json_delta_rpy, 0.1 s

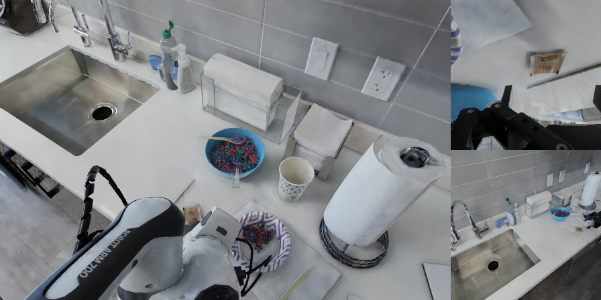R 500 -205 58, 46 56 -69, -75 66 3, 88. Camera 290 -451 724, 51 36 -78, 58 -81 0

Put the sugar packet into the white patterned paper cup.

{"arm": {"position": {"x": -0.4, "y": 1.7, "z": -1.6}}}
